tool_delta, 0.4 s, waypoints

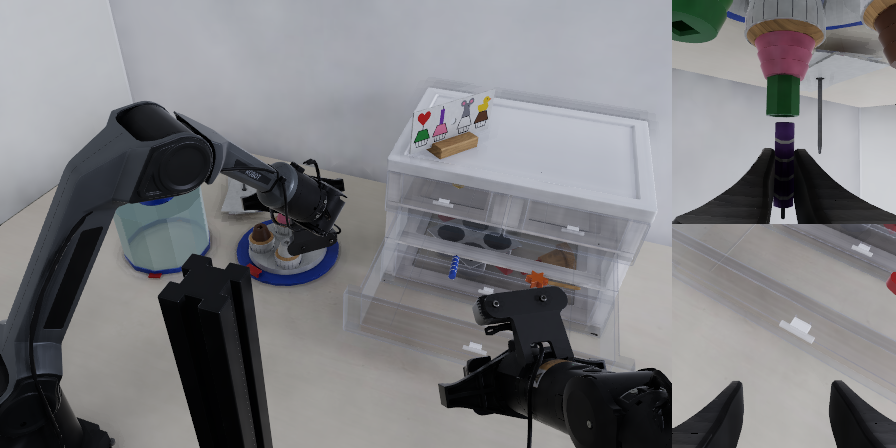R 172 509 381, -13 71 69, 98 1 18, 46. L -87 551 787, -29 45 84, -94 0 -33, 9. Camera 657, 0 62 78, 100 0 0

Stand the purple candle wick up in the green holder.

R500499500500500499501 L497498496499499499495
